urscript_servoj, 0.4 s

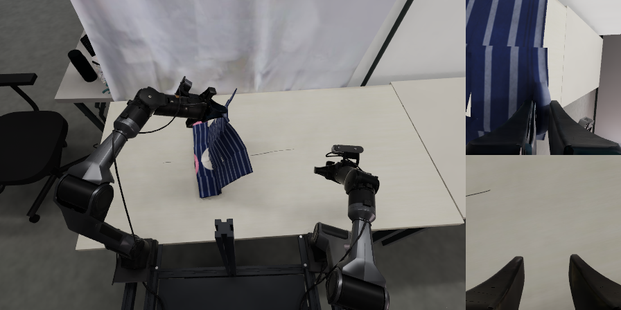R joints -19 45 -32 8 45 -13, 208 -358 176, 59 -11 -80, -19 -98 -1, 36. L joints -22 93 -84 -54 54 -12, 333 10 348, 26 -82 -51, 2 -52 85, 11. Camera -175 -18 939, 51 0 -86, -4 -100 -2
servoj([-0.3322, 0.7929, -0.5528, 0.1483, 0.7826, -0.2336]) # right
rq_move(164) # right
servoj([-0.3805, 1.6193, -1.4590, -0.9391, 0.9507, -0.2118]) # left
rq_move(226) # left

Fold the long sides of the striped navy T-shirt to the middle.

rq_move(162) # right
servoj([-0.5966, 1.7677, -1.7831, -0.8653, 0.8267, -0.4988]) # left
rq_move(255) # left
